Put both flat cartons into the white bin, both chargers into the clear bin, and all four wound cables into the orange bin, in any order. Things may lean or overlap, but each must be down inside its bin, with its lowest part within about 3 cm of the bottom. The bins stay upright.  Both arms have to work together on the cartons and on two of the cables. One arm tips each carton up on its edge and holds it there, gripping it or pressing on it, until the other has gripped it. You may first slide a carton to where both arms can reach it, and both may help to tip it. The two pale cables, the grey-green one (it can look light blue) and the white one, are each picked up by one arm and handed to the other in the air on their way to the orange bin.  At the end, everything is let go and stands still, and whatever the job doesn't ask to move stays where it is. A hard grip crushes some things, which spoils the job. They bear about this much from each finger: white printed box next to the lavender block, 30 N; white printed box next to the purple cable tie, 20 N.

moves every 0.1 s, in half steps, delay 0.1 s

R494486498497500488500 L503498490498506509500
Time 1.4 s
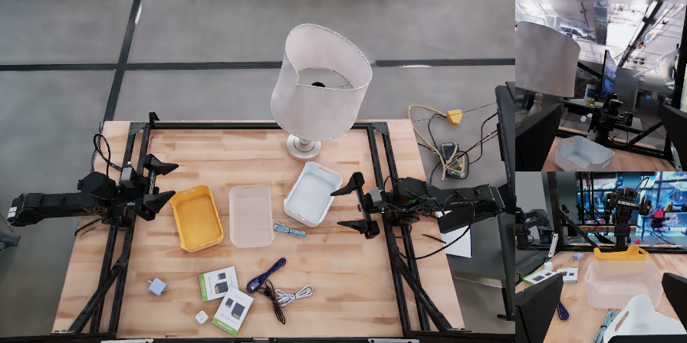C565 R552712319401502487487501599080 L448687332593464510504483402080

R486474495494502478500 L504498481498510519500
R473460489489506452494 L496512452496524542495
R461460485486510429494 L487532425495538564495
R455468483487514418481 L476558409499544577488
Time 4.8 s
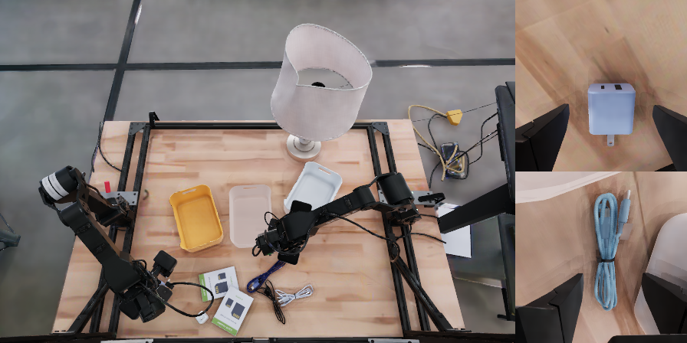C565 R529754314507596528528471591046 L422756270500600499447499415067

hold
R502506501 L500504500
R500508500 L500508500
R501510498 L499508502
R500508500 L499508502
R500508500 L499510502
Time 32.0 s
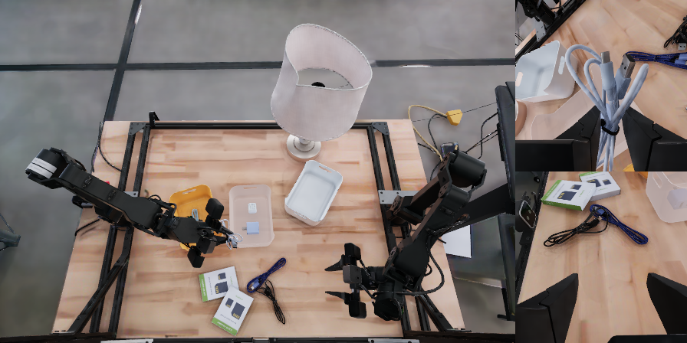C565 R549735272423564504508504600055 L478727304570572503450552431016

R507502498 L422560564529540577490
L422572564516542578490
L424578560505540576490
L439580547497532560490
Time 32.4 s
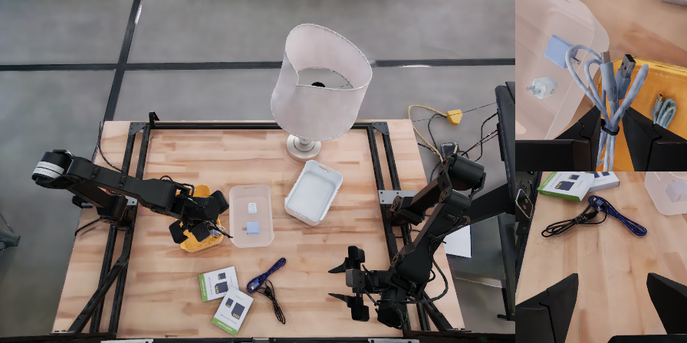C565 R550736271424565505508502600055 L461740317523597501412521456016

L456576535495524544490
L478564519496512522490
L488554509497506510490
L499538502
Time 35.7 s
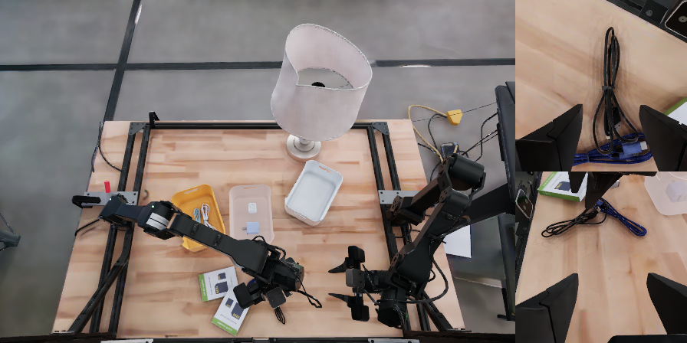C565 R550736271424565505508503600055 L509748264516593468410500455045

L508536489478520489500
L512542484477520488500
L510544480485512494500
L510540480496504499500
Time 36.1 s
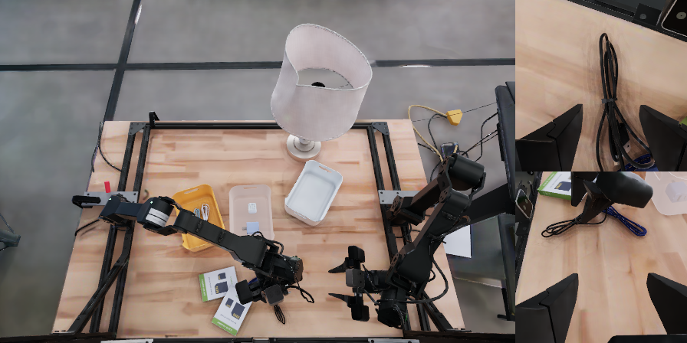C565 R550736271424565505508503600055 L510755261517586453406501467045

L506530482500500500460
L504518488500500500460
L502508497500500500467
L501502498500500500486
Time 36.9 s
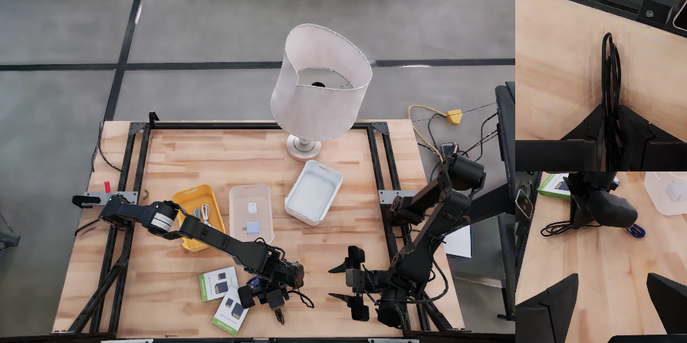C565 R550736271424565505508503600055 L511759258517587453406501467011

hold
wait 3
L499492502
L498484503
L491456516
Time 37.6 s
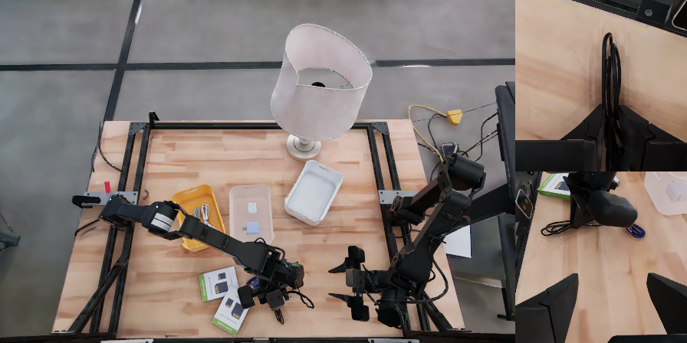C565 R550736271424565505508503600055 L511759258517587453406500467011

L481434526
L460416550504498498490
L438418569508498499490
L422430589510498500490
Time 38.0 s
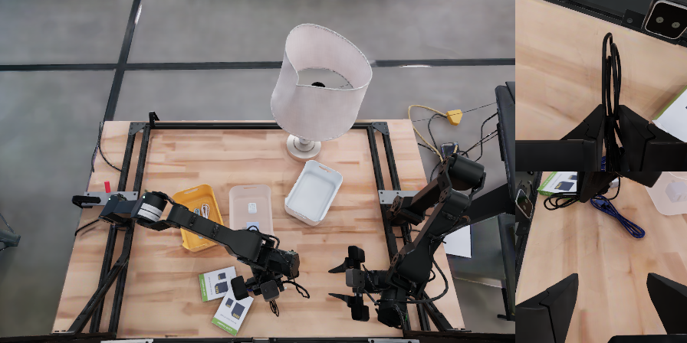C565 R550736271424565505508503600055 L504744267518588456406501466011

L416438597510500500490
L413452605510500503490
L410458605510500503490
L409470604509500502490
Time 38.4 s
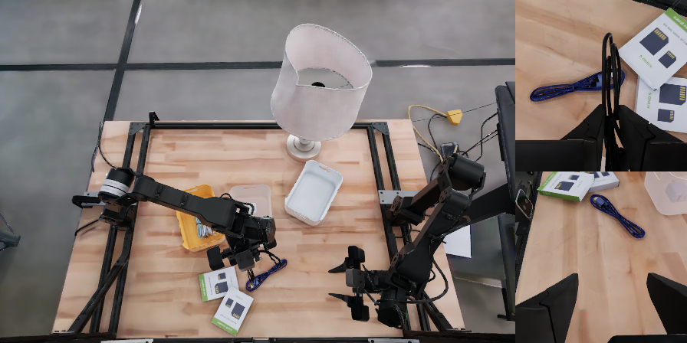C565 R550736271424565505508503600055 L487733288516591462406502466011

L408478608509500502490
L408494608508500503490
L408506608508500506490
L415536599506500505490
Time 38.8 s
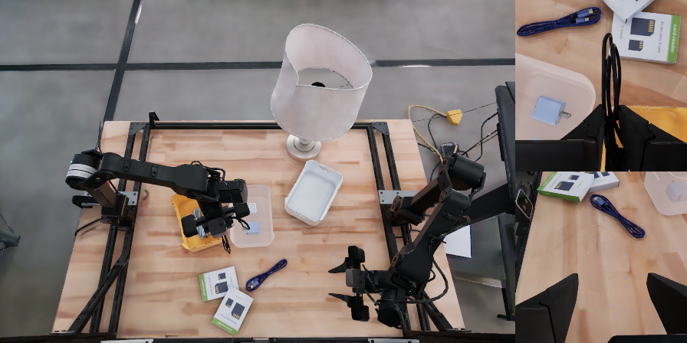C565 R550736271424565505508503600055 L468730310514593467406502466011

L424556590505500504490
L448572566
L467576543502502501490
L487568518
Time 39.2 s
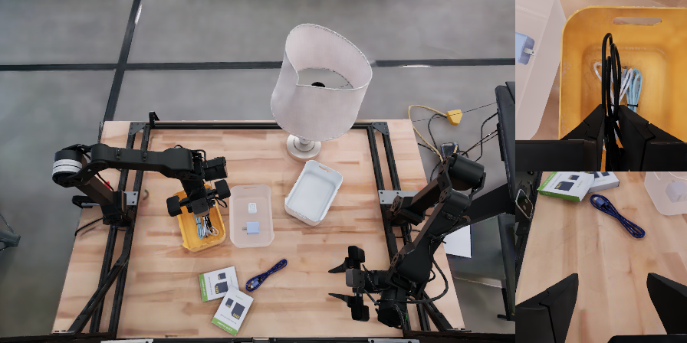C565 R550736271424565505508503600055 L457743324512594468406500466011

L495558506
L500542500
L500534500
L502518501500498500518
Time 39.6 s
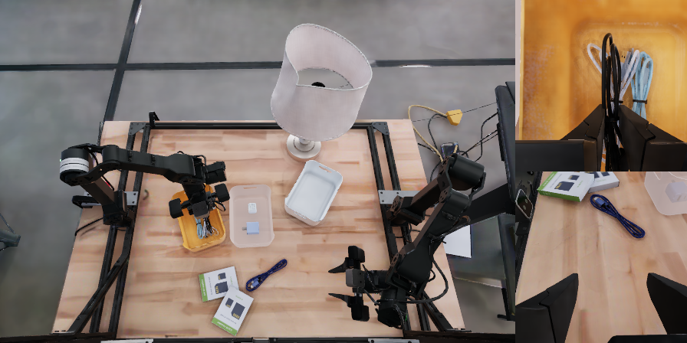C565 R550736271424565505508503600055 L456752325512594469406501467011

L500508500500500500518
L500500500500500500515
hold
L500480500
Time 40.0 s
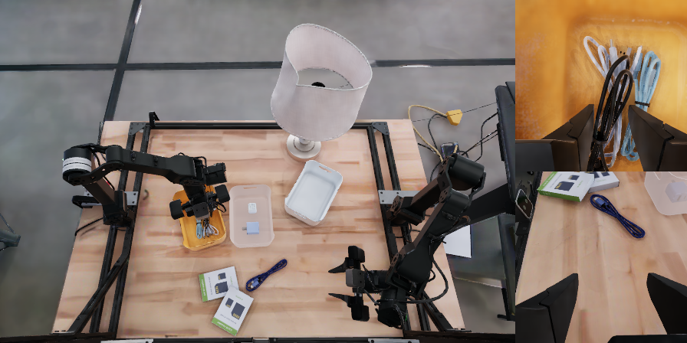C565 R550736271424565505508503600055 L456754325511594469406500466027

L498460499
L509432492503492502500
L515416484506484505500
L535422461514458511500
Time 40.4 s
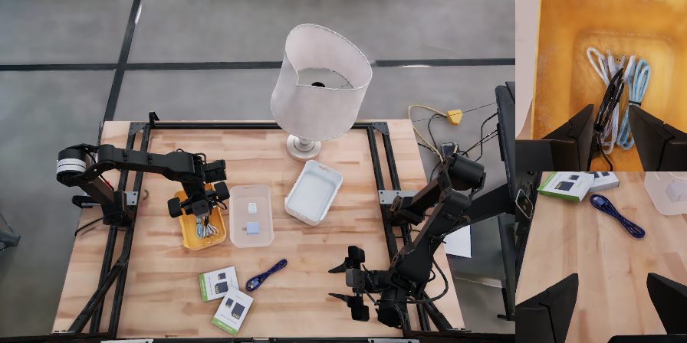C565 R550736271424565505508503600055 L457742323511595471408499462028

L553440440522436517500
L566462427526418512518
L571476423528412503518
L574490423524412491511
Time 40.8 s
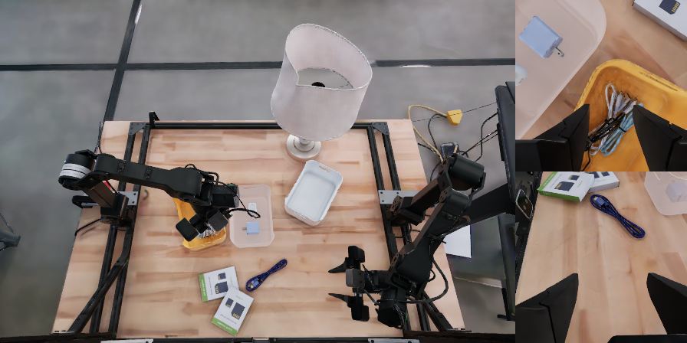C565 R550736271424565505508503600055 L470734309512599495438503421044

L574494423522410484500
L572500424516412472500
L572504424512416464500
L572514424503418452500
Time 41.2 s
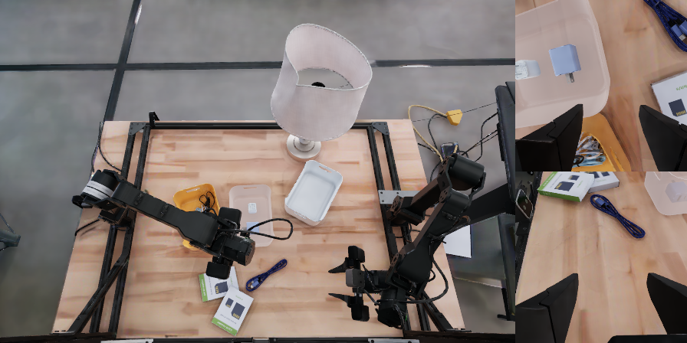C565 R550736271424565505508503600055 L486735294524595520496521402045

L572518424498422446500
L569536429491428443500
L566550432486436442500
L549556449487456455500
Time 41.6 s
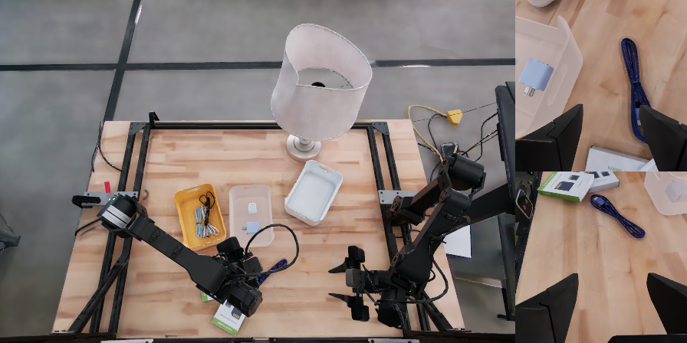C565 R550736271424565505508503600055 L500742281545582535550509414045

L533554463489470469500
L516532485495486486500
L505508494498496496500
L503494500
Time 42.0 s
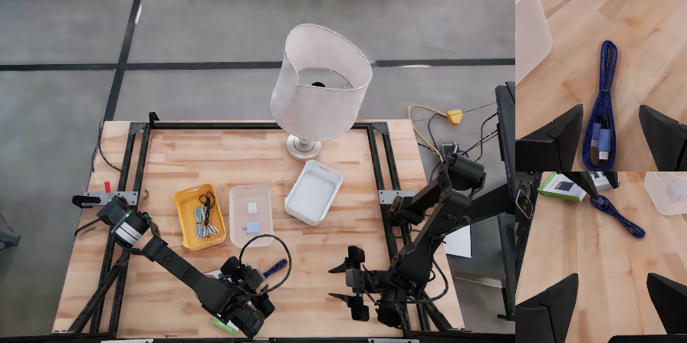C565 R550736271424565505508503600055 L504749277551577538562498421045

hold
hold
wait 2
L505508506505504504500
L510514513511510506500
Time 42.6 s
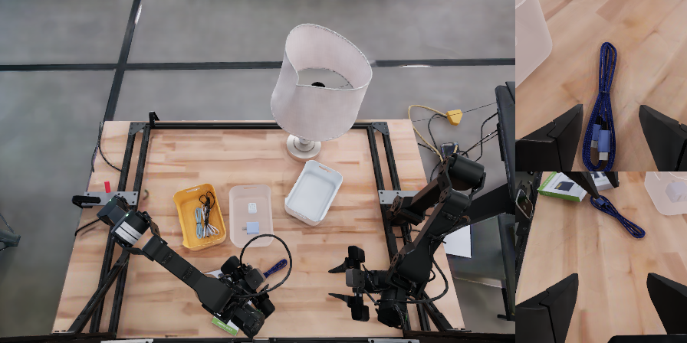C565 R550736271424565505508503600055 L505749277551577538561498421045

L520528520512512507500
L526536525512512507500
L525536524508506506500
L522534521
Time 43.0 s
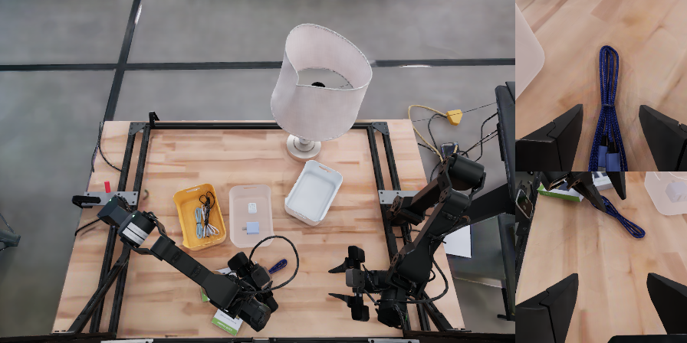C565 R550736271424565505508503600055 L509756281550577540554508416045

L516524515500500500460
L511516508498500499460
L505508504500500500467
L500504500500500500487
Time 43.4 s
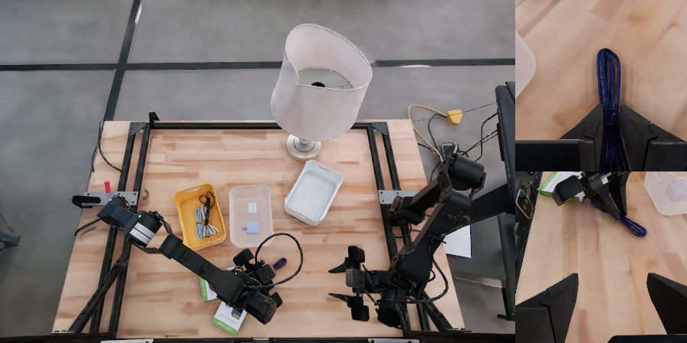C565 R550736271424565505508503600055 L511759283551577540555507417008

L500500500500500500492
L498500499500500500492
L499502502500500500493
hold
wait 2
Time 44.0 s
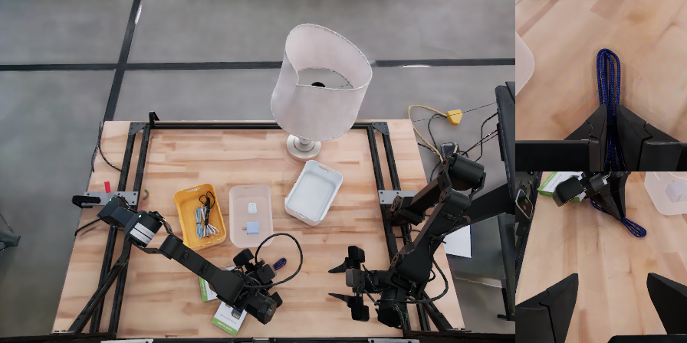C565 R550736271424565505508503600055 L511759283551577540555507416008

hold
L498490499
L497482498
L491450498500498500493
L487422500497496500493
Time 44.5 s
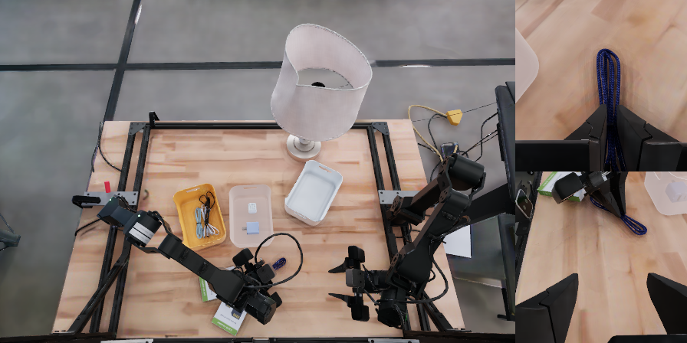C565 R550736272424565505508503600055 L510756283550577540554508416008

L470396517493486500493
L453386535489476502493
L429402554483460502493
L412420566480448503493
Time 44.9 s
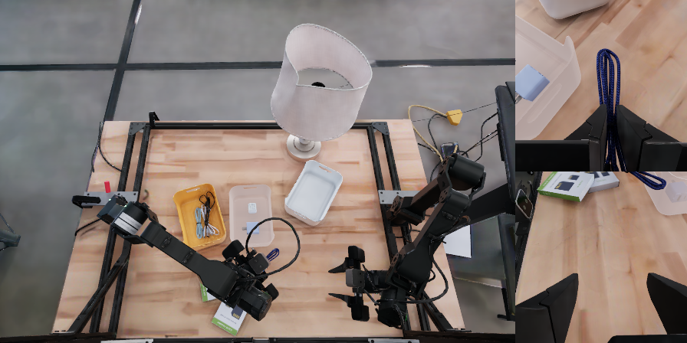C565 R550736272424565505508503600055 L502734289543580542567503426008

L395454579480436503493
L389472584480430503493
L385496586483426502493
L385512586486426502493
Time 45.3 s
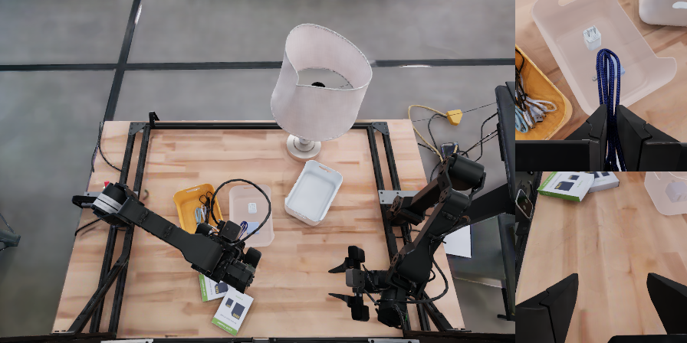C565 R550736272424565505508503600055 L480727306520586547594498465008

L389532584492426501493
L393542582494426501493
L407558570499436502493
L422568556500444500493
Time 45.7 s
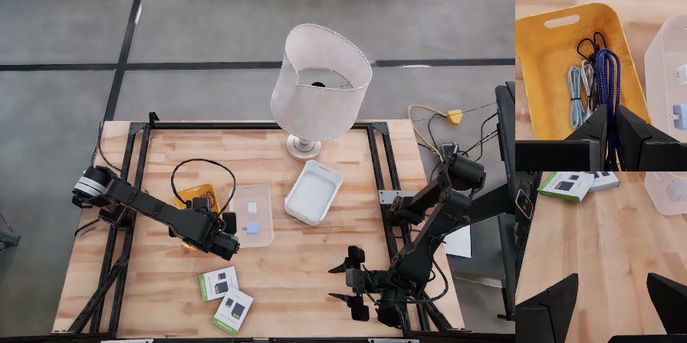C565 R550736271424565505508503600055 L458734324495588548599498515008

L452568534500466500493
L474562521500480500493
L492550507500494500493
L498544503
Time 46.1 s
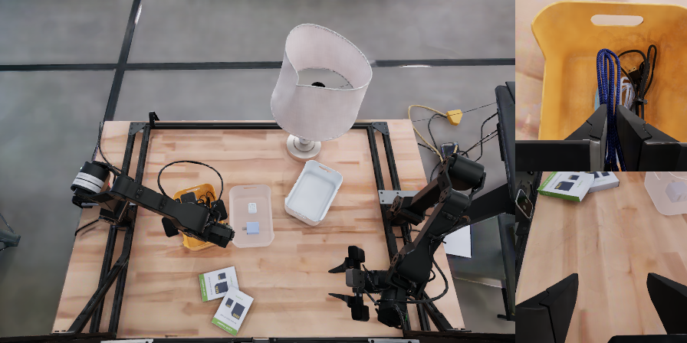C565 R550736271424565505508503600055 L451747329487588547595498531007

L502528501
L503516500
L501506498500498500519
L500504500500498500519
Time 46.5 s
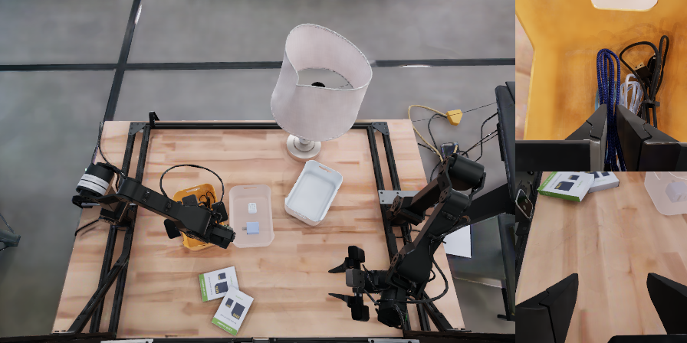C565 R550736271424565505508503600055 L451751329487587547595498531010

L500500500498500499515
hold
hold
hold
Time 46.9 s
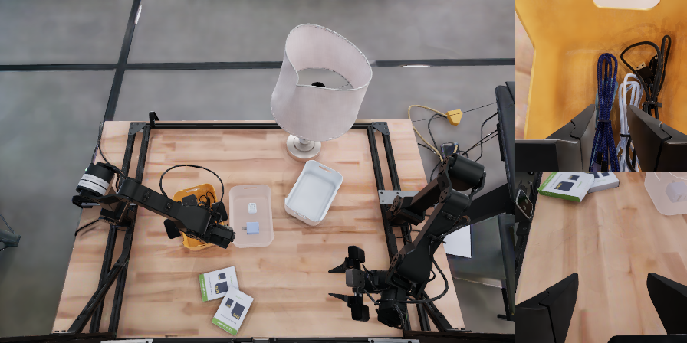C565 R550736271424565505508503600055 L451751329487588546595498532025

hold
L500490500
L500482500
L501454496500502500500
L500430493500504500500
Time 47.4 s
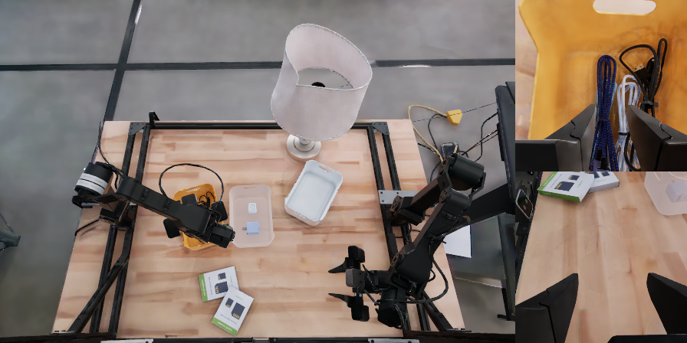C565 R550736271424565505508503600055 L451747329487588546595497532025

L508430456496526499500
L516442426492544497500
L526468387490566497511
L530488367490576497511
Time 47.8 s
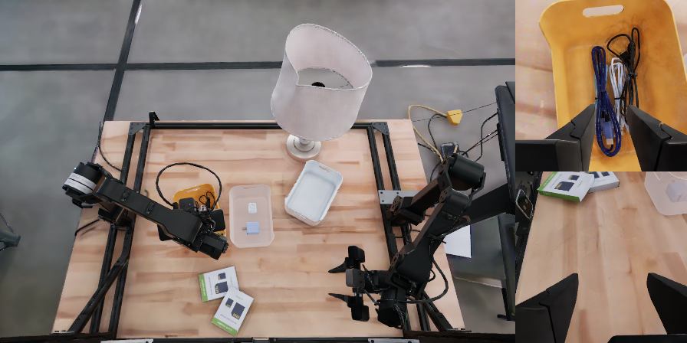C565 R550736271424565505508503600055 L454735315501590544600497505029

L531504356492584494511
L533510357494584495506
L533516357496584495500
L535518358496582492500
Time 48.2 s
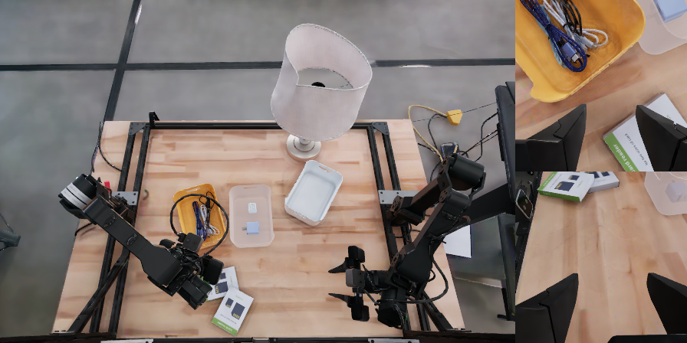C565 R550736271424565505508503600055 L461737285526591531586494449040

L533522357498582489500
L533524360501580488500
L530528375503572490500
L525532391503562490500
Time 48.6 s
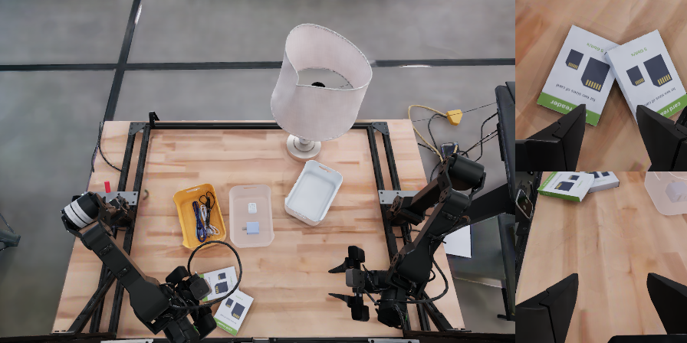C565 R550736271424565505508503600055 L467743256544589511545489411040

L515524431500538493500
L507516468501520496500
L504504491
hold
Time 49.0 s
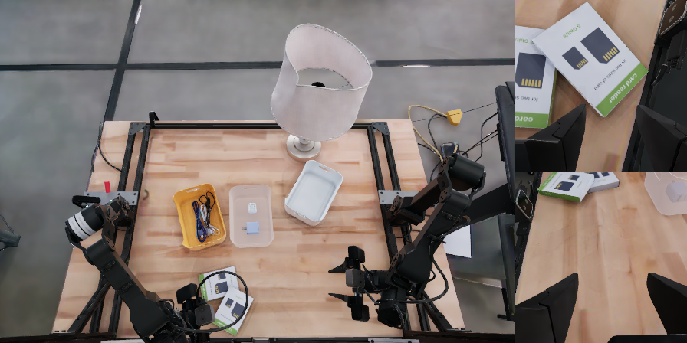C565 R550736271424565505508503600055 L469746247548588503527488405040

hold
hold
L500512500
L499522502
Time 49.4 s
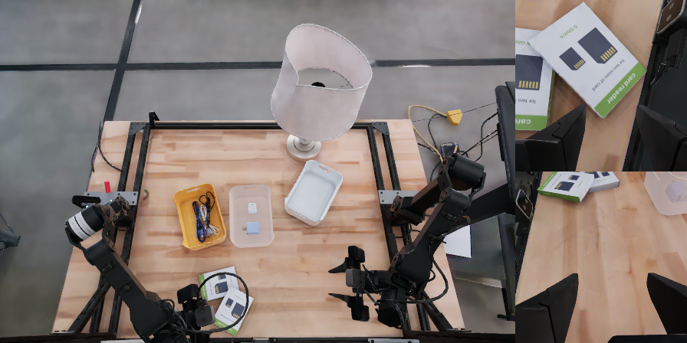C565 R550736271424565505508503600055 L469747247548588503527488404040

L498540503
L499554502
L500550503
L500540500
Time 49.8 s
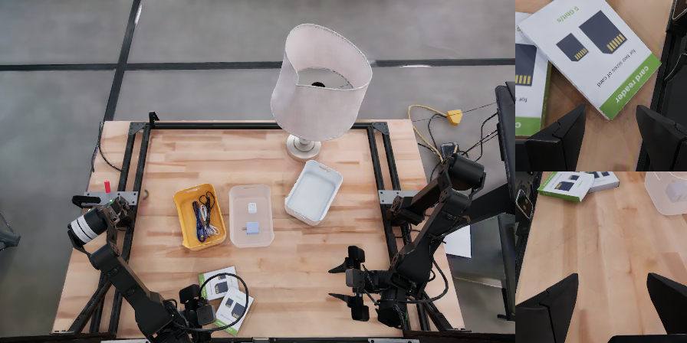C565 R550736271424565505508503600055 L468756247548588503527488404040

L512522504
L523512510
L538502519500502500500
L548500526501508498500
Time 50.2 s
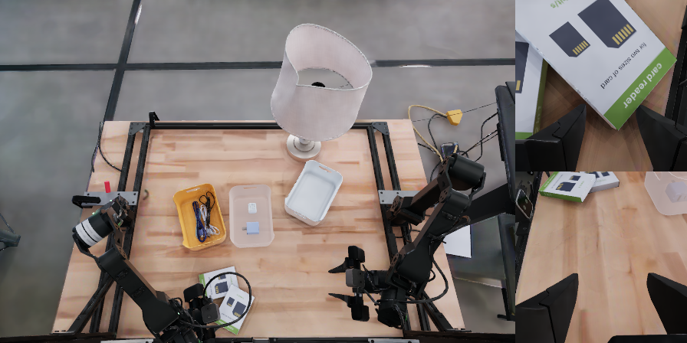C565 R550736271424565505508503600055 L472759249548588503527488404040

L556500532501510498500
L557500533501510498500
R498500499 L557498533500510500500
R497500498500502500500 L557498531502510501500
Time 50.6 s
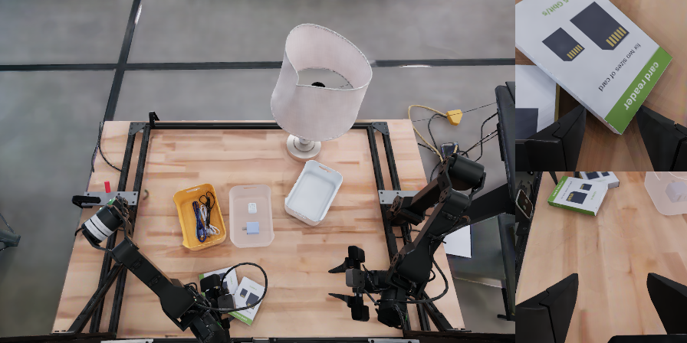C565 R550736271424565505508503600055 L483759256548588500520488403040

R471504485500512497500 L554498528501508498500
R448512473498522493500 L551498526501508498500
R417532457496532492500 L529496515500506500500
R397550450496540492500 L512492507
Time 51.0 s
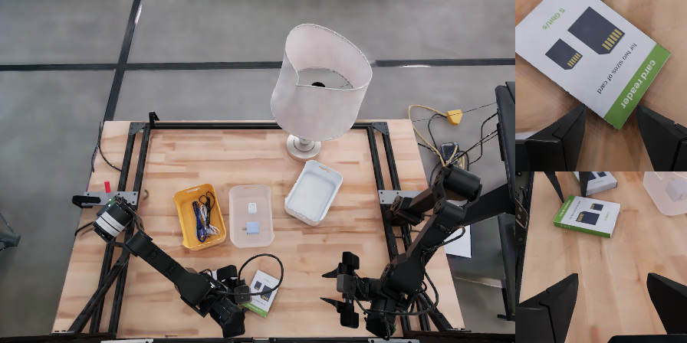C565 R540739266427567514522503598055 L493759261548588497515489402040

R392566451496540492500 L494478518506506489493
R399570458496538492500 L487464533510510480493
R418564473498528496500 L494478548516512469462
R435556483500520497500 L499500552517514465465
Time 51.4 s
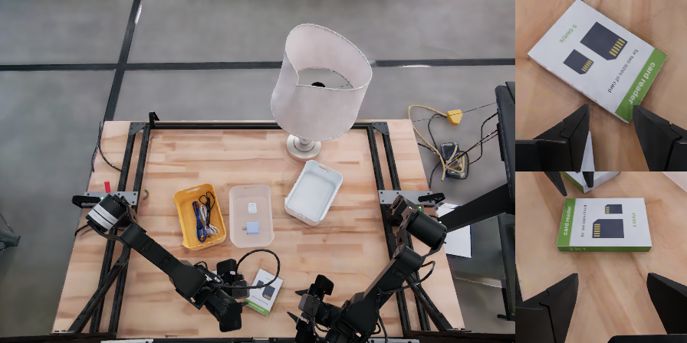C565 R520752259437571531547503588055 L491753266558581499508493401021

R453540499498510499500 L503520535511510476479
R467526507 L508528513507504488500
R480514510 L510520500
R489506504 L504514501
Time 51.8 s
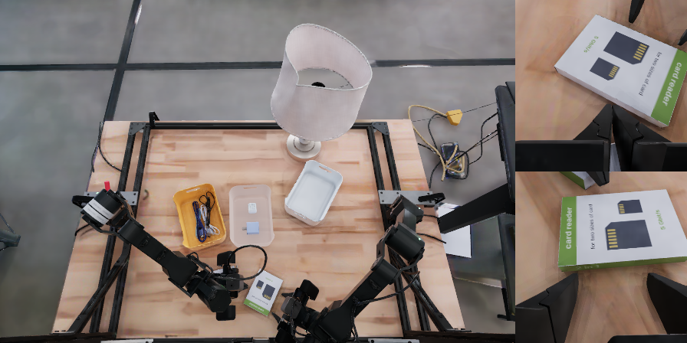C565 R513759259439572534550503586055 L492758270567574500503498400000

L503504500
hold
hold
hold
